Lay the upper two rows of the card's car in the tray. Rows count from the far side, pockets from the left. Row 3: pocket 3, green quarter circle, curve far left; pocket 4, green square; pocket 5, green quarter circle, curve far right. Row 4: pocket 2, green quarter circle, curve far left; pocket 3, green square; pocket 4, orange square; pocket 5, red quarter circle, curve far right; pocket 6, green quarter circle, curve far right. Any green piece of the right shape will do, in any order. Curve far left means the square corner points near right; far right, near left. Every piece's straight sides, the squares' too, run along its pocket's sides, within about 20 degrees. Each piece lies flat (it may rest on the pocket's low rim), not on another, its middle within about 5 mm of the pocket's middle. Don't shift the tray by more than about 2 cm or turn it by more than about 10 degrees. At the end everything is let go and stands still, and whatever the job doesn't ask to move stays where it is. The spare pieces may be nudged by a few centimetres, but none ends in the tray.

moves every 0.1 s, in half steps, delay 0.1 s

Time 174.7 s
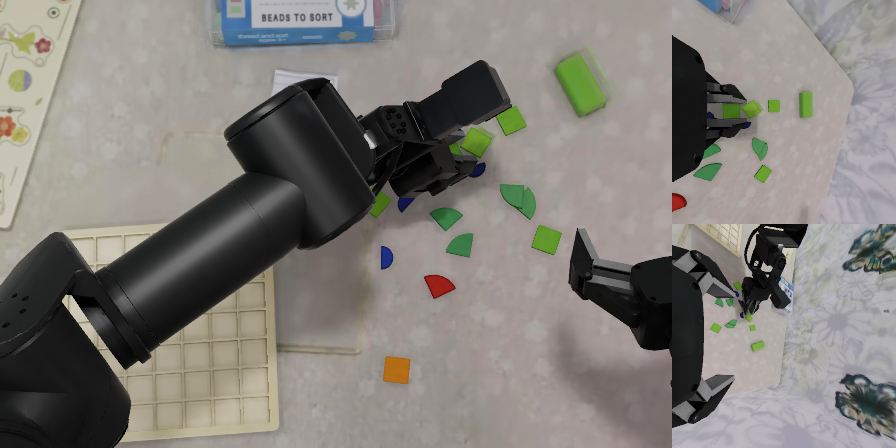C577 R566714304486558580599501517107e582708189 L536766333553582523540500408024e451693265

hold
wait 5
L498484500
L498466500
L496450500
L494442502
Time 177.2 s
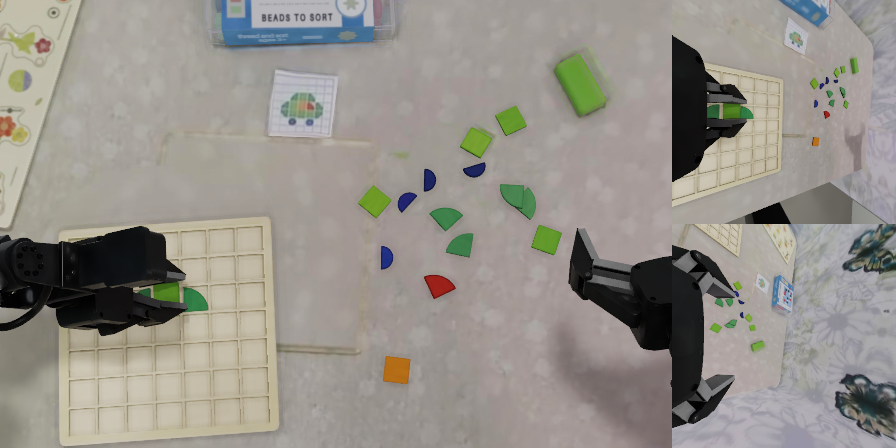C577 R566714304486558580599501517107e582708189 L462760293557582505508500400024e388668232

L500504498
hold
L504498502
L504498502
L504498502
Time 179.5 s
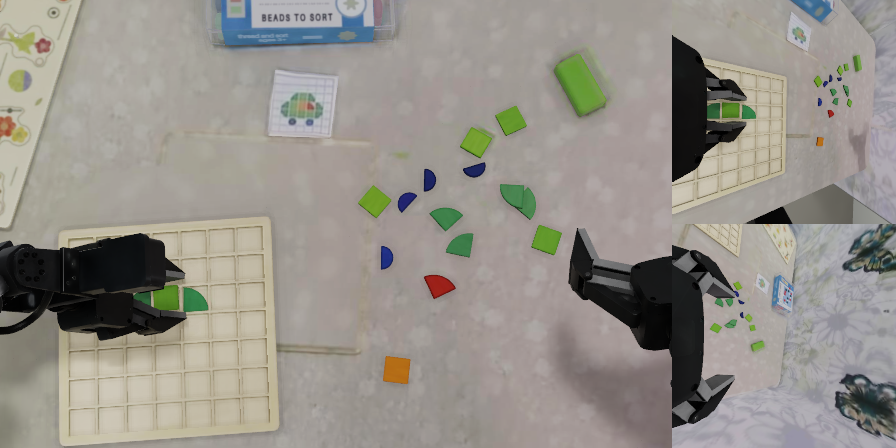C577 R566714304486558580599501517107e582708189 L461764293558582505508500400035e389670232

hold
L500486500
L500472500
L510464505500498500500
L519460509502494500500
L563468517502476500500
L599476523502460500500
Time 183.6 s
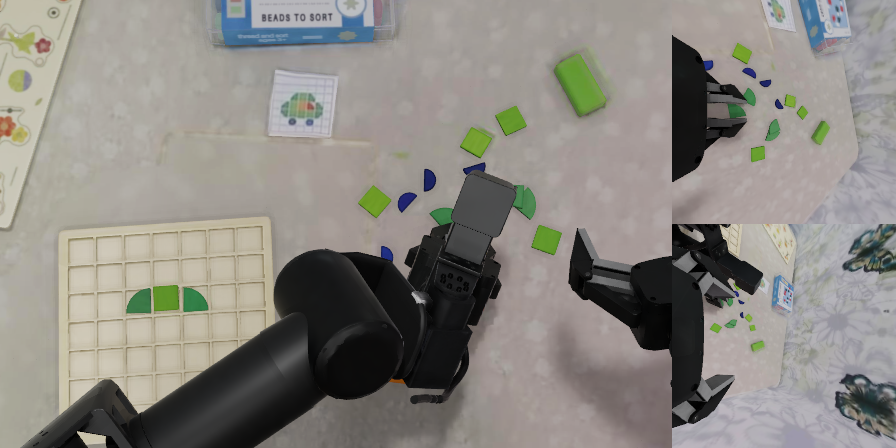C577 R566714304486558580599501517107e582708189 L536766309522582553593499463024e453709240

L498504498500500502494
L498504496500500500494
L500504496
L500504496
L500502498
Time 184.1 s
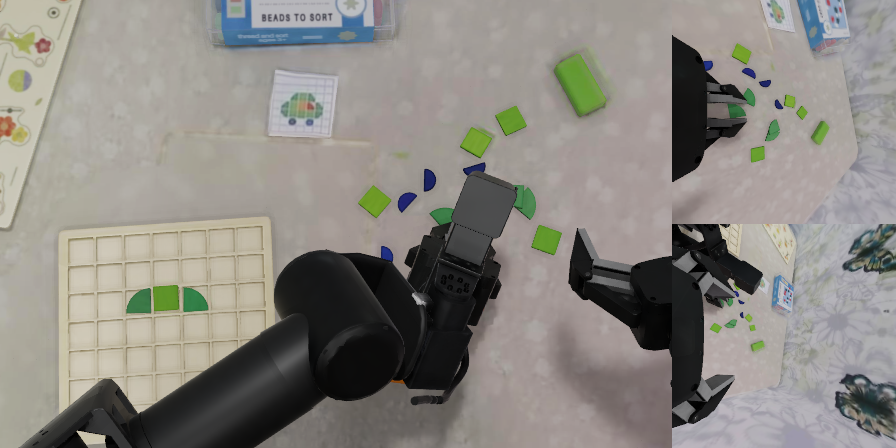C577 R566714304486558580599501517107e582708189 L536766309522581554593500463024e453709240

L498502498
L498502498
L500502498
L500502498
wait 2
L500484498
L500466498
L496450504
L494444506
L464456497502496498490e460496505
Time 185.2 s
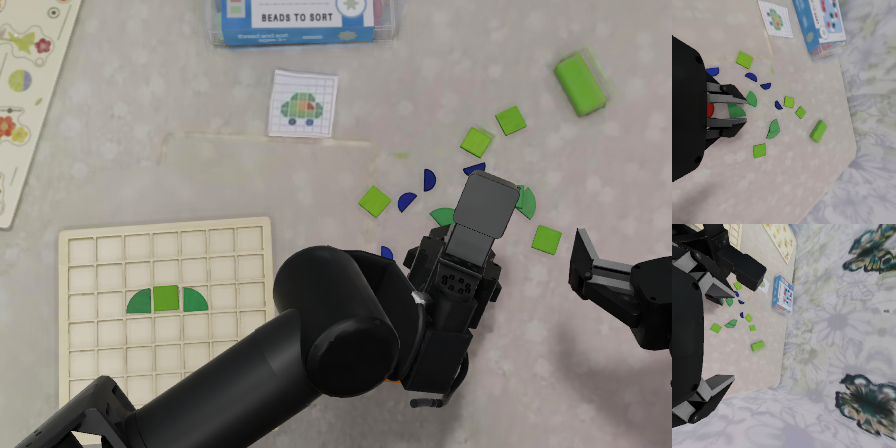C577 R566714304486558580599501517107e582708189 L535761307521582553593501462024e450709239

L441468490500492498490e438496493
L401482485502490500504
L382486475502490498500
L362494468502488498500
L358492465502488498500
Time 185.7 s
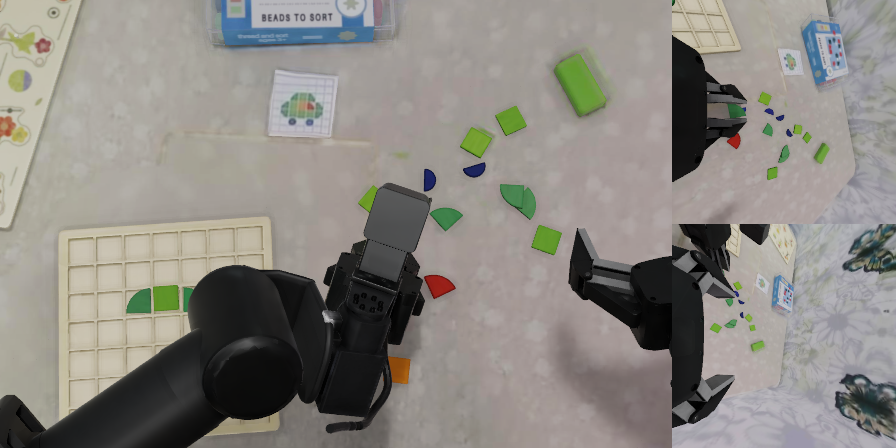C577 R566714304486558580599501517107e582708189 L508756301517582554595500470024e428705231

L356494463502488500500e392460418
L356494465502486498500e396448416
L356496463500486498500
L352496465502486500500
L360500465502488500500
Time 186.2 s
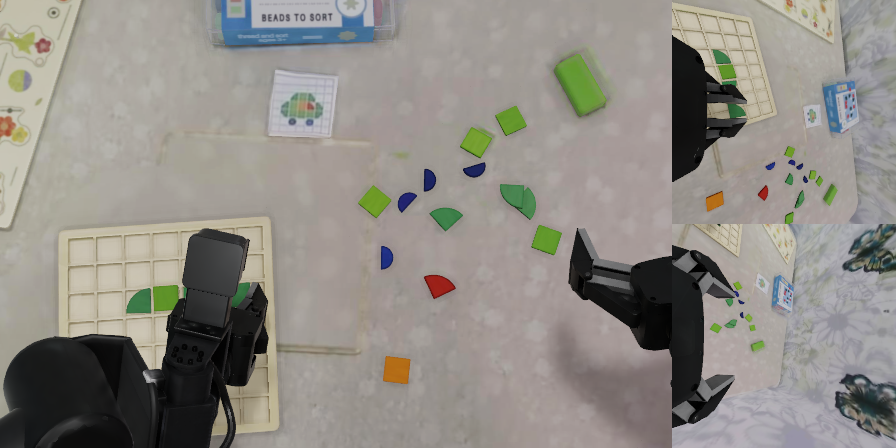C577 R566714304486558580599501517107e582708189 L471756292512582556598499481024e401691213

L364508464500490502490
L390514472500492502504e450418466
L415518478500492502500e470442474
L451518486500494500490
L476514494
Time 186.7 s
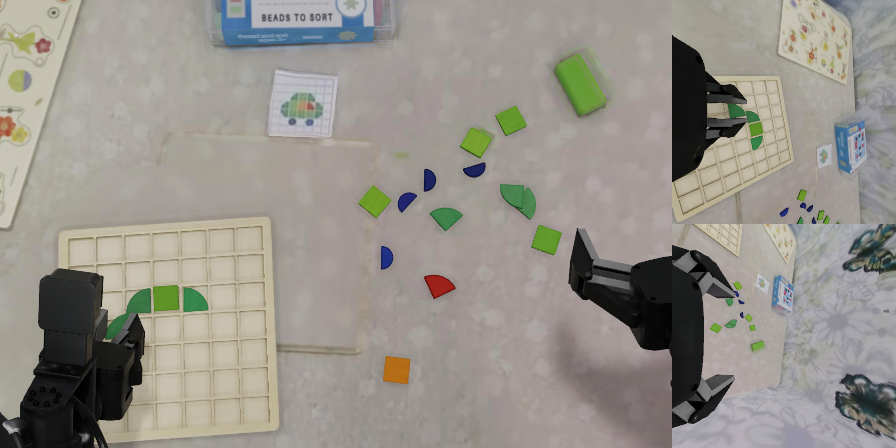C577 R566714304486558580599501517107e582708189 L447760285507582556599500487024e388672205

L494506502502500500504
L498500506
L502496506
L504496506
L504496506
L504494506
L504494506502498498490
L504496504502498498504
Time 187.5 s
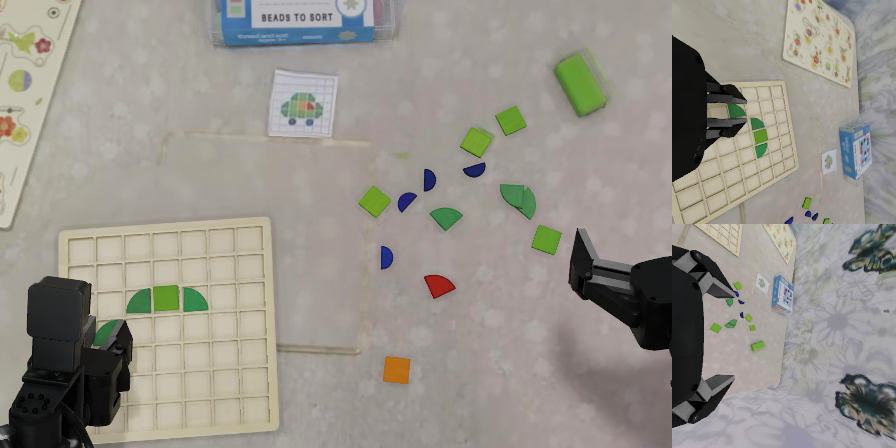C577 R566714304486558580599501517107e582708189 L445762284507582556599500488024e387671205

L502498502
L500498502500500500490
hold
L500500500500500500504
hold
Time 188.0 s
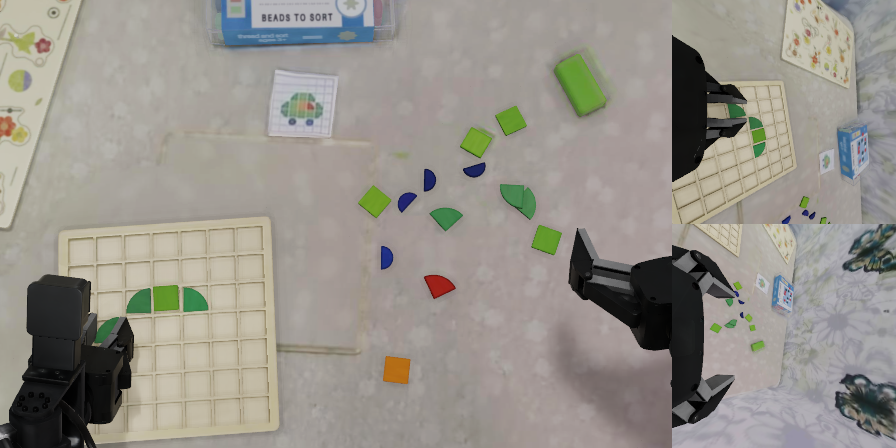C577 R566714304486558580599501517107e582708189 L445761285507582557599500488024e387671205

L500500500500500500490
L500504500
L500508500500502500504
L500514498
L500516498
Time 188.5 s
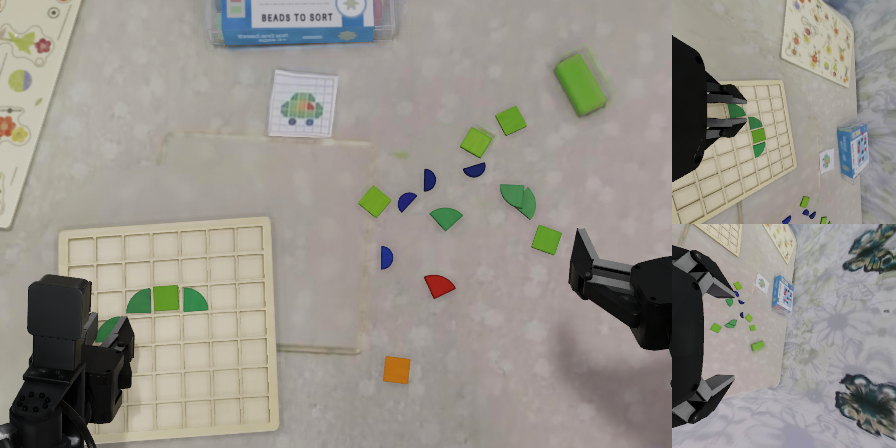C577 R566714304486558580599501517107e582708189 L445762285507582557599500488024e387671205

L500512498500500500490
L500506500
L500504498500500500514
L500502498500500500513
L500502500498500500510
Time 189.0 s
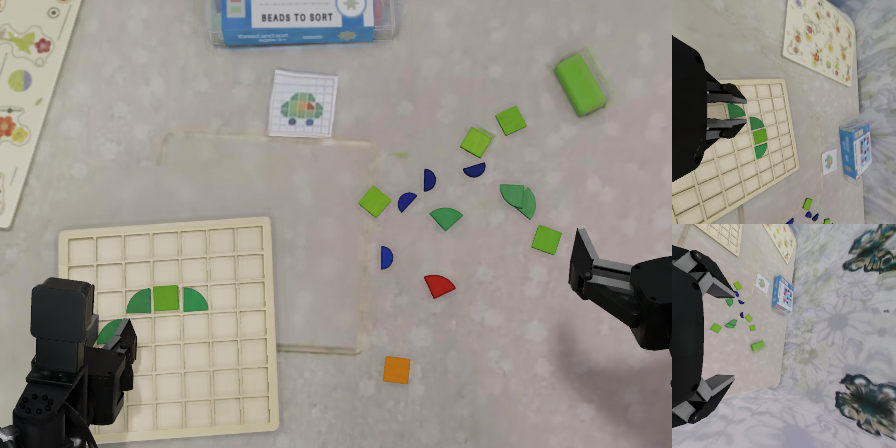C577 R566714304486558580599501517107e582708189 L445764285507582557599500487029e388673204

hold
hold
hold
hold
L500488498
L500474498
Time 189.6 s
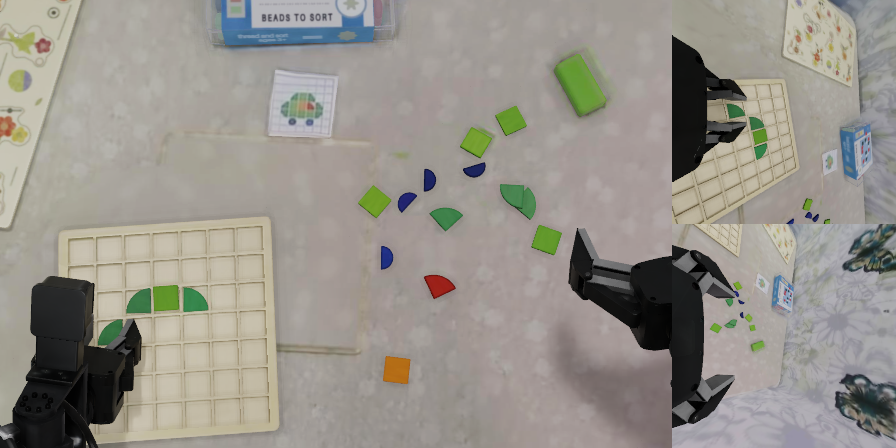C577 R566714304486558580599501517107e582708189 L445763284507582556599500487035e388673205

L510464505
L517462509502504500500
L556470530502514500500
L586478551502522500500
L623480573502526496500
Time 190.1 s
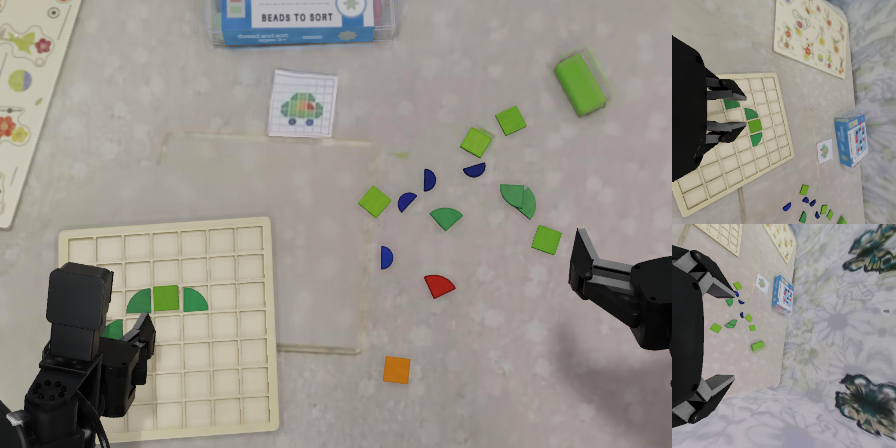C577 R566714304486558580599501517107e582708189 L455757288512583555598500479035e392677210

L636486584504530498500
L646488591504532498500
L646490587504532498500e607580604
L644494587504532498500e610558607
L644502583502532498500
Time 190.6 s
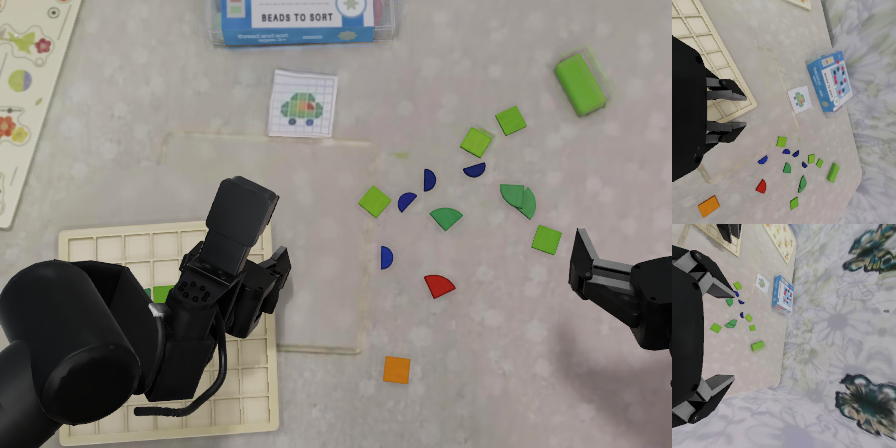C577 R566714304486558580599501517107e582708189 L491757308528582550587500451035e413698230

L625506574502528500500
L608508562502526502500
L565510541500516502500
L532508522500508502500
L507508509
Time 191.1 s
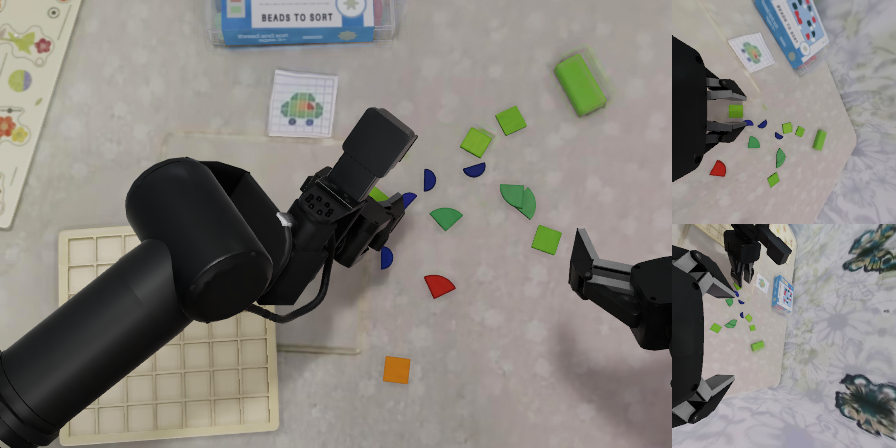C577 R566714304486558580599501517107e582708189 L514759320537582544577500437035e431701248

L504504504
hold
hold
hold
hold
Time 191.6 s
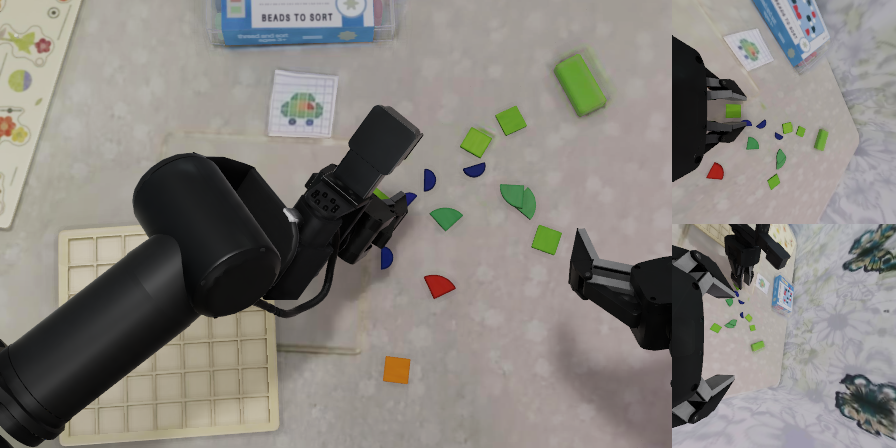C577 R566714304486558580599501517107e582708189 L514760321536582544577500436035e432700249

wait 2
L500506500
L500514500
L498524498
L498528498
L498526496
L500520494
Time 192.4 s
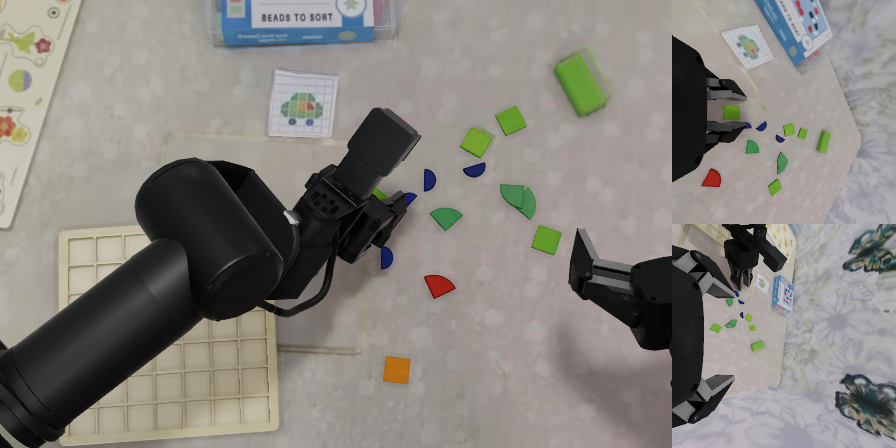C577 R566714304486558580599501517107e582708189 L514764322537582544577500436035e432701249

L500514494
L500510494
L500506496500498500481
L500504496500498500481
L498504496500500500487
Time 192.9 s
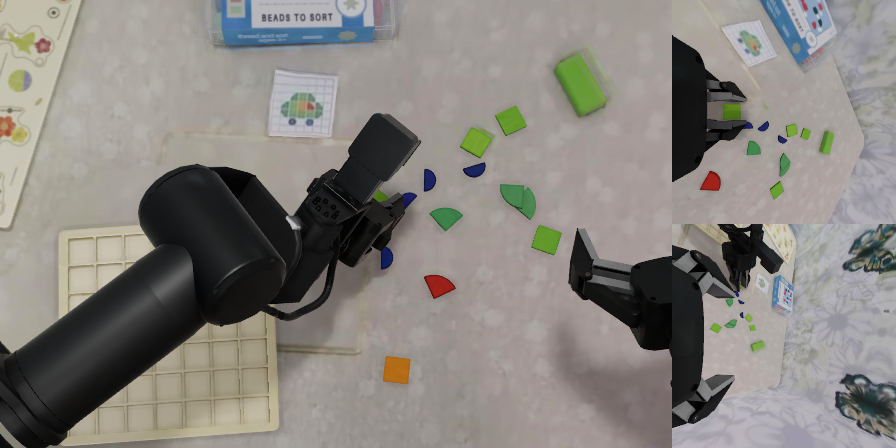C577 R566714304486558580599501517107e582708189 L515766321537582545577500436024e432701249

L496504498500500500493
L496504496498500500493
L498504496498500500493
L498504498
L498504498
L498504498
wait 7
L498484498
L498466498
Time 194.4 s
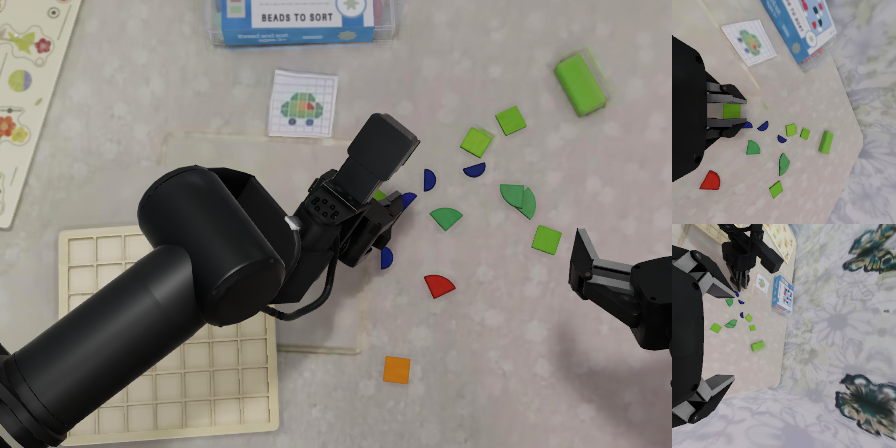C577 R566714304486558580599501517107e582708189 L514766321537582544577500436024e432701248

L496450500502498500490
L490442501504494498490
L457454483502482498504
L424468464502472498500
L396486444502464498490
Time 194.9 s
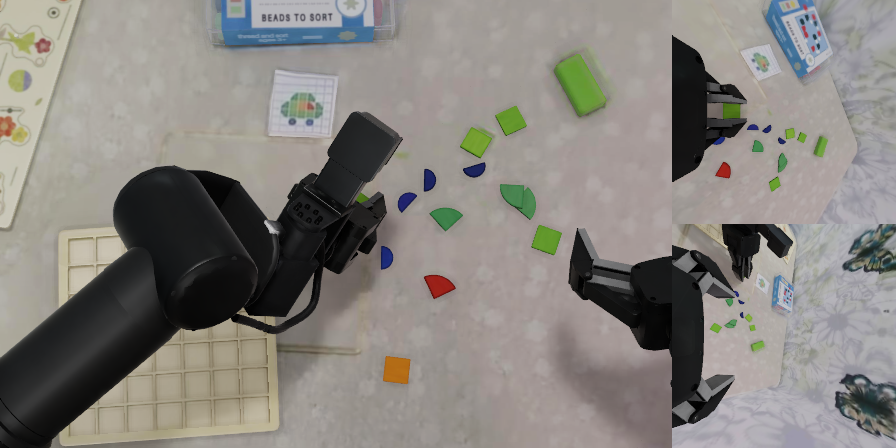C577 R566714304486558580599501517107e582708189 L507757317531582547583501444024e427702243

L383492435502458498490
L377498429500456498504e446500366
L375498428500456498500e452488366
L373504428500456498490
L371510428500456498490
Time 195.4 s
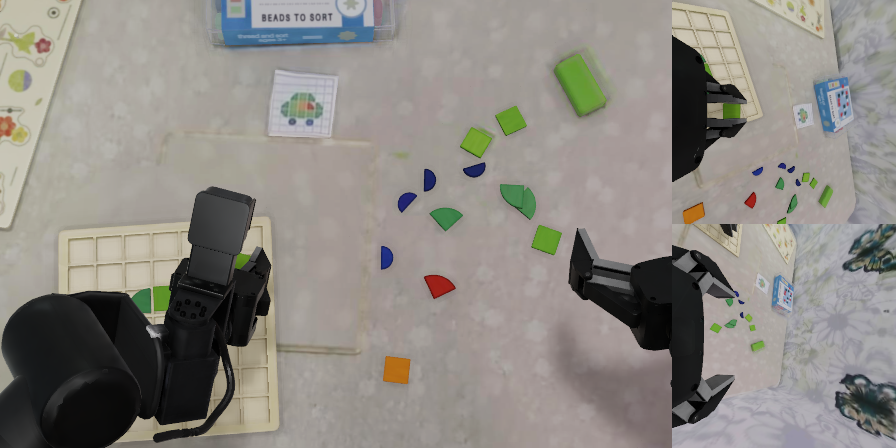C577 R566714304486558580599501517107e582708189 L472756299510582557598500483024e412700211

L389516435500462500490
L402518443500466500504
L440516465500478500500e498480442
L469514482500490500490e506494468
L490504497
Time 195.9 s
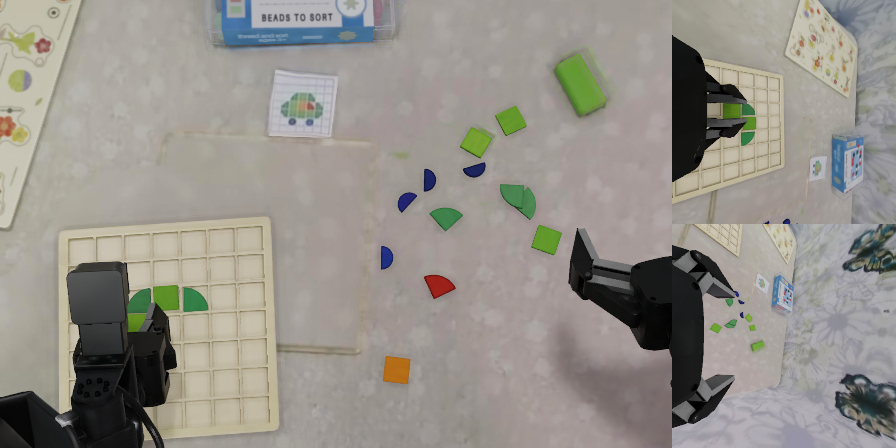C577 R566714304486558580599501517107e582708189 L453761287496582557600500506024e406692192

L496500504502498500504
L499496508
L501496508502498498490
L501494508
L501494508502498500504
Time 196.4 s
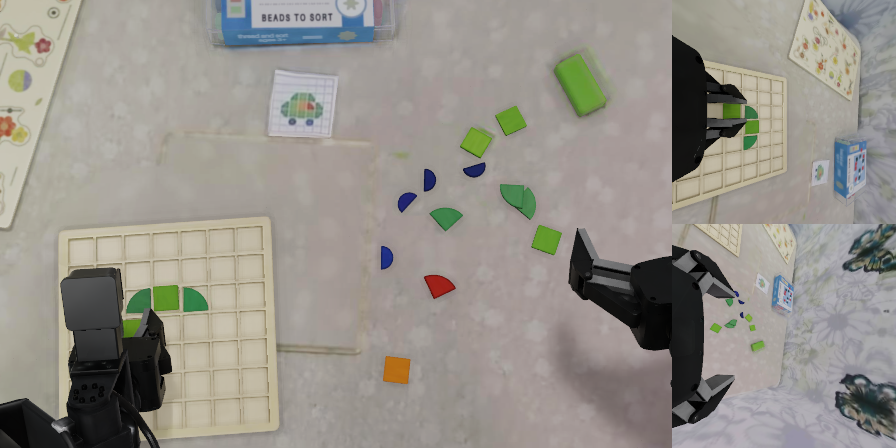C577 R566714304486558580599501517107e582708189 L451762286496582556600500507024e406692191

L501492508
L503492508502500498490
L502494504
L500496504502500500504
hold
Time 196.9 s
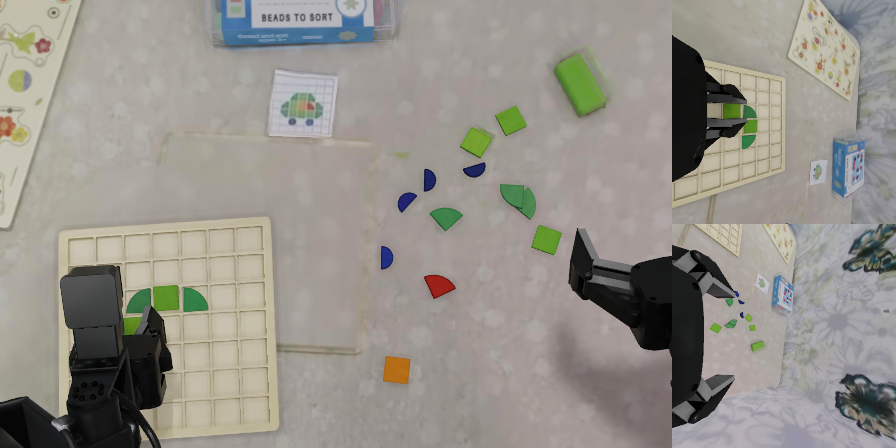C577 R566714304486558580599501517107e582708189 L452761287496582557600500508024e406692191

L500500500500500500490
hold
L502502500
L502506500
L502508500
